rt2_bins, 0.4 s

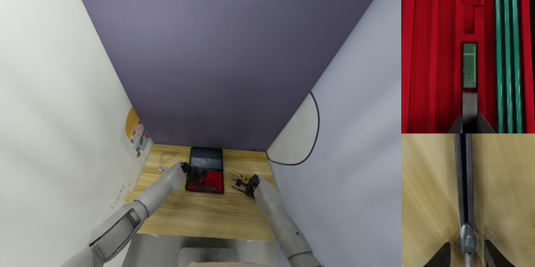R 457 -268 18, 1 -1 -100, 88 -47 2, 25. L 533 67 44, -4 -53 -85, -100 7 1, 10. Base. Camera 157 61 944, 69 1 -73, 1 -100 0

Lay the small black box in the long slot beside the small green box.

0 128 128 128 128 128 128 178 128 128 119 128 128 128 237 128 128 128
